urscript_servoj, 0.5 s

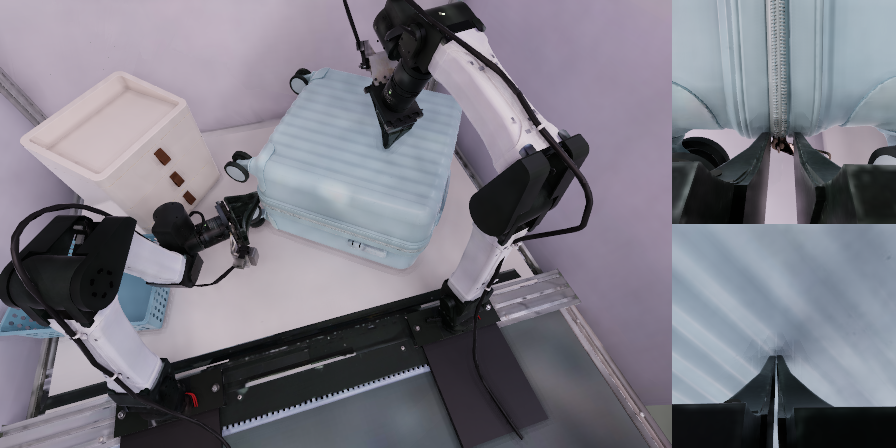R joints 11 99 113 -82 -2 0, 335 -234 264, 37 10 -92, 20 -98 -3, 0. L joints -17 110 31 72 56 93, 359 67 127, 28 -96 -6, -4 5 -100, 13. Camera -116 3 720, 51 -15 -85, -27 -96 0
servoj([0.1881, 1.7338, 1.9795, -1.4349, -0.0285, 0.0030]) # right
rq_move(255) # right
servoj([-0.2922, 1.9246, 0.5464, 1.2583, 0.9834, 1.6316]) # left
rq_move(216) # left

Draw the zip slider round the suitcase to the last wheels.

servoj([0.1875, 1.7753, 1.9444, -1.5044, -0.0228, 0.0012]) # right
servoj([-0.1925, 2.1092, 0.8093, 1.2585, 1.2623, 1.5835]) # left
rq_move(234) # left
